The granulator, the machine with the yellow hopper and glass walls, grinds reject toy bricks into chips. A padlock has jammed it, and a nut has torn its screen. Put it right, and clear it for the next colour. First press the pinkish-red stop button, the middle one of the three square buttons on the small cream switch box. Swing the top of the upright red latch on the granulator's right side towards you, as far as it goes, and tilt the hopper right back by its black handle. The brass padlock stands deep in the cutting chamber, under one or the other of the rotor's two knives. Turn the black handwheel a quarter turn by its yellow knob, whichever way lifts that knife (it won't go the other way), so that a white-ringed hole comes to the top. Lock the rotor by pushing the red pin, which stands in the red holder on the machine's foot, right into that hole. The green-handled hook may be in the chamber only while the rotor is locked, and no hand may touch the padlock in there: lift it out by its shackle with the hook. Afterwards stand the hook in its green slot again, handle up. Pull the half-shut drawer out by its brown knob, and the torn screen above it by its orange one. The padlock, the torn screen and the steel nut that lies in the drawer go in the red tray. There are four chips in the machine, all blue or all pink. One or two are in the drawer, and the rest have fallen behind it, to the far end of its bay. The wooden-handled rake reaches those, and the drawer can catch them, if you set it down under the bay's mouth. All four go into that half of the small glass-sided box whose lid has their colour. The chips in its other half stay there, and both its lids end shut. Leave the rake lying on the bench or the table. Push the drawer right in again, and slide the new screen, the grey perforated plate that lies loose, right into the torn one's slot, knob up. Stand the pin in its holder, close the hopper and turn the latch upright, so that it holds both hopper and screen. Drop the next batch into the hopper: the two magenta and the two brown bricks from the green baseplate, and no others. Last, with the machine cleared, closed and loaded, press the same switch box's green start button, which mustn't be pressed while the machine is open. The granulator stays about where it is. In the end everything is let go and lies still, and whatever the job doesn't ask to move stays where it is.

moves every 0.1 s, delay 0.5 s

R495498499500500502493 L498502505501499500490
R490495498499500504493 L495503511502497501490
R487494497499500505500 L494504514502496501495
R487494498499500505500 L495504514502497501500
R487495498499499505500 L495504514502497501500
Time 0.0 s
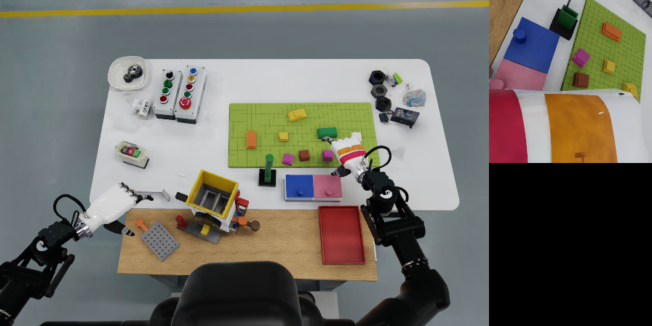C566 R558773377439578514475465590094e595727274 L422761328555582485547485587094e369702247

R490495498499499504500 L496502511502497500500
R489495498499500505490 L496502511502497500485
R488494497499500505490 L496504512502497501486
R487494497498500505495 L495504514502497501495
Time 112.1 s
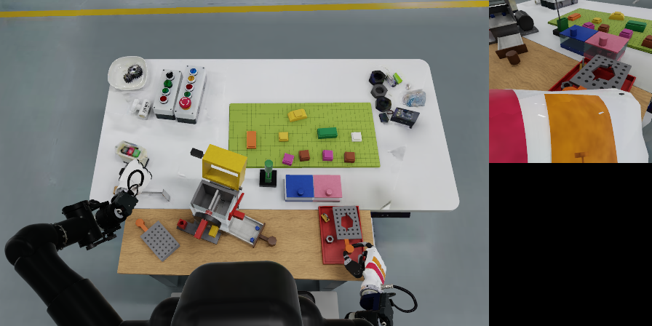C566 R569785309442539572579504561023e594724211 L405790359468595496532515594035e388695293

hold
hold
hold
hold
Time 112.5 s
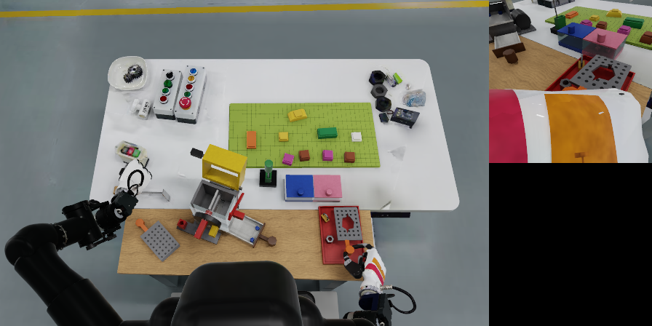C566 R570786309444539573580505560023e591726209 L405790359468595496532515594035e388695293

hold
R500504500 L499503500
R499507500501500501490 L498506499
R498508500e483510491 L497508498500499500500
R499507500e478512488 L497508498
R500507499 L497508498
R500506500 L498506499
R499505500e486507494 L497506499
R499503501e483508493 L498505500
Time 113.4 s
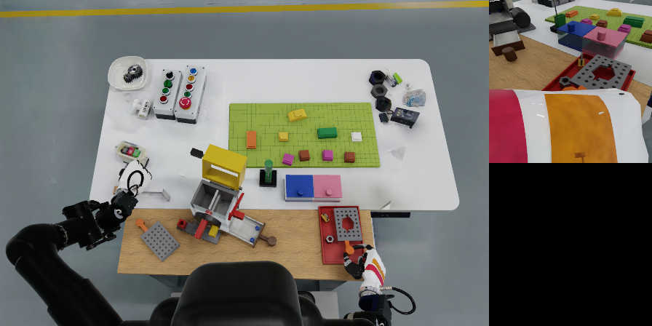C566 R570787309443539573580504560023e590727209 L405792359468595496531515594035e389696293

R500503500 L497505500
R500503500 L498505500e497507497
R500504500 L498505500e497507497
R499503500e490504497 L495506497
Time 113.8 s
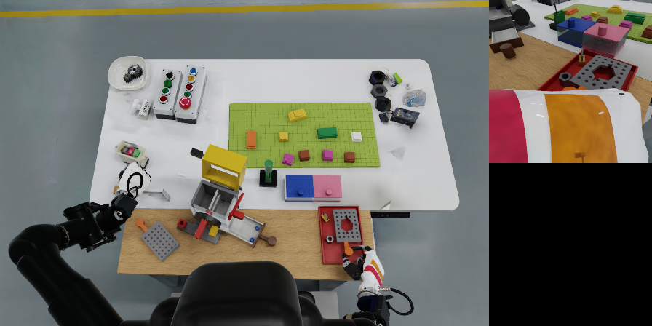C566 R570790309443539573580505560023e584730206 L404794358468595495531515594035e389697293

R499503500e489505497 L496505498
R500503500 L497504499
R500503500 L499503500
R500503501
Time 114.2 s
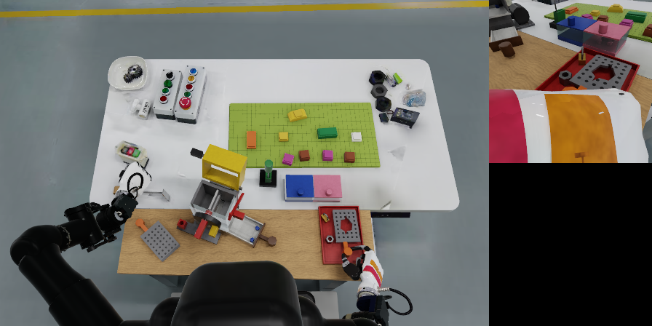C566 R570791309444539573580505560023e580732205 L404796359468595496531514594035e389699293

R499503501
R499504501
R499503501e492504498
R499502501501501501521e492503498 L500500500500500500469
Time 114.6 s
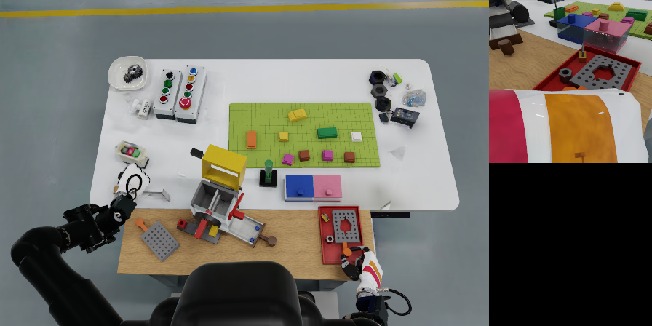C566 R569793309444539573580505559023e578733204 L402797359468595496531515594035e388700292

R500501499500501501521 L500500500500500500469
R500501499500501500512 L500500500500500500490
L500500500500500500494
L500500500500500500494
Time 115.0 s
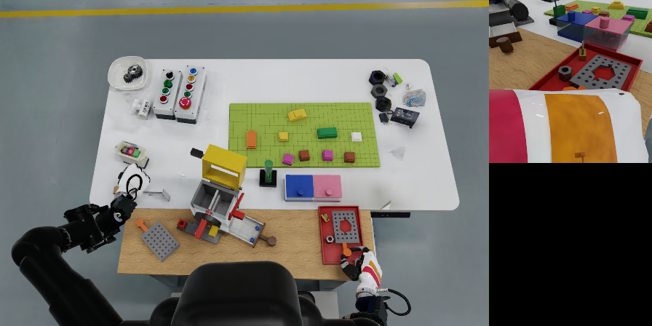C566 R569794309443539573580505560023e577734204 L402797359468595495531515594035e388701293

L500500500500500500494
hold
hold
hold
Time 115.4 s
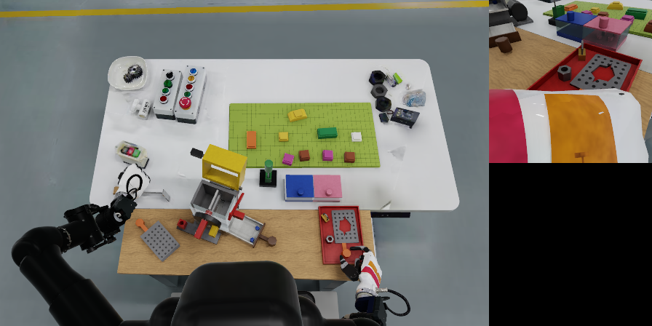C566 R569794309444538574581504559034e575735204 L402797359468595495531515594016e388701293

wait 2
R500494501 L500494500
R499488501500499500500 L501488499
R499484502 L501484501
R499484502500498499500 L500483501501500499490
R499486502 L500485501
R497491504501497498500e494502498 L502486499499500497490
R495495506502496497500e492505500 L506487498498500495490
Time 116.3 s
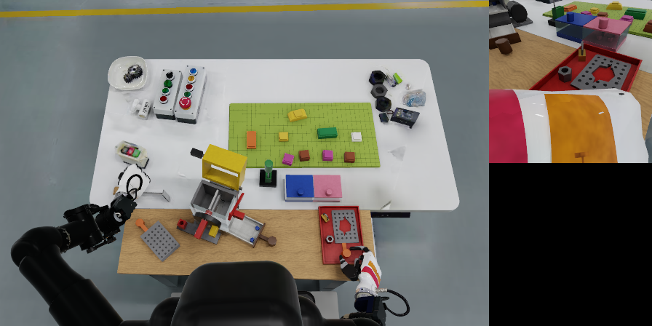C566 R569793309444538574581505559034e575735204 L403797358468595495531515594016e388700292

R494495508502496497500 L508485499499500495490
R494495509502495497500 L508485499499500495490
R493495509501494497500 L508485498499500495490
R493496509501494497500e497506504 L508485498499500495490
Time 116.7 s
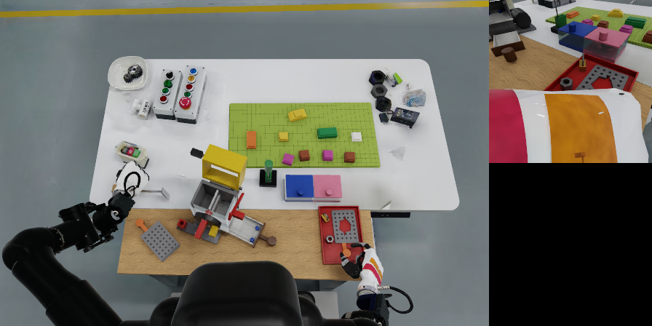C566 R568788310443538572579504561034e577733203 L403791358470595495531515594016e386696291

R495496507502496497500e493506502 L506488499499501496490
R496496507502497498500 L506489499499501496490
R495498507501496497500 L508488498499500495490
R494498508501495497500 L510487497499501494490
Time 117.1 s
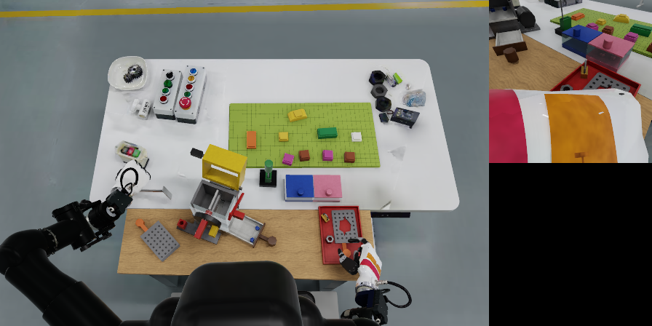C566 R566786313440539570576499565034e576735204 L406787356476597492533516593016e385693288

R494498508501495497500 L509487497499501494490e494497490
R494497508502494496500e497505505 L509486497499501495490
R493497508502494496500e496506504 L507489495498500495490
R496498506501497498500 L507491497498500496490
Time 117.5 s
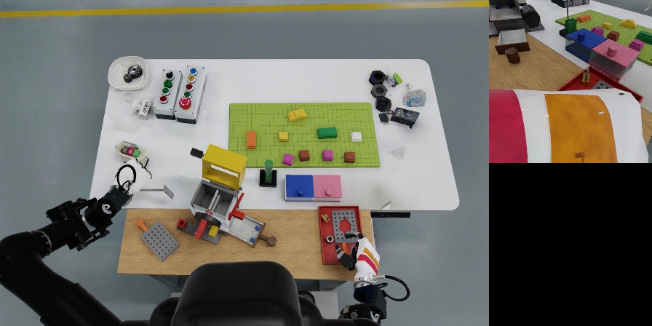C566 R564785316438540567572495570034e575737206 L409783355482598489535516592016e383690286

R495498507501496498500 L507489498499501496490
R494498507501495497500 L509488497499501495490
R494498508501495497500 L509487497499501494490
R494498508501495497500 L509487497498501494490
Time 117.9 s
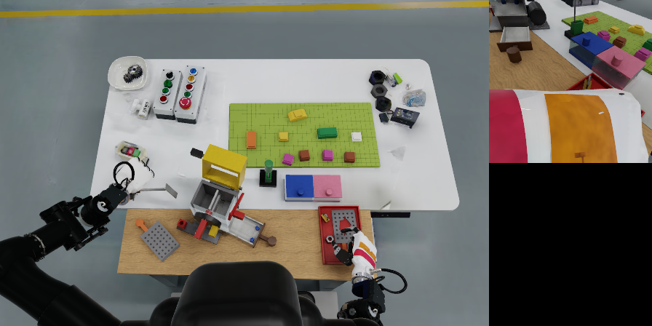C566 R562784319435543563566490575034e576739208 L413779353490599487537516591016e381689283

R494498508502495496500e498505506 L509487497498501495490
R494497508502495496500e497505505 L509486497499501495490
R495498506501496498500 L508488497499501495490
R495497507501496498500 L507489498499501495490
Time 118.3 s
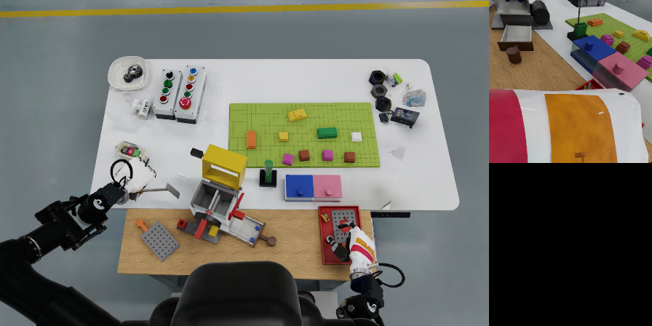C566 R560783321433544560561487578034e576740210 L417775352496599484540516590016e380687281

R495498508501495497500 L509488497499501495490
R494498509501494496500 L509487497499501495490
R494498508501494496500 L509487496498501494490
R493497508501495496500e499505508 L509488497498501494490
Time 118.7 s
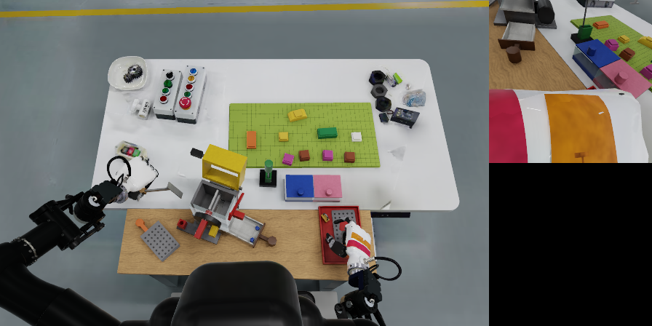C566 R557782324431546556555483582034e576742213 L420771350503598481542516589016e379686279

R493497508501495496500e497506507 L509488497499501495490
R495497507501497498500 L506490498500501496490
R496498507502496498500 L506490497499501496490
R494498508502495497500 L508489497498501495490
